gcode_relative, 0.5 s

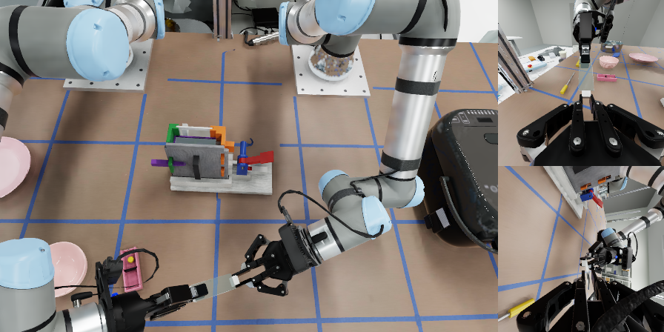R 747 -34 158, -31 85 -42, -15 40 91, 17. L 717 47 111, 31 -86 -42, -94 -34 0, 18. Camera 826 17 823, -47 7 -88, 2 100 7

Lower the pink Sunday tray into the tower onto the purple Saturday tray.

T1 G91 G1 X9.8 Y-60.2 Z6.4 A-10.3 B2.3 C2.6 S56.0
T2 G91 G1 X-3.4 Y8.7 Z1.8 A1.7 B-0.1 C-1.9 S0.0
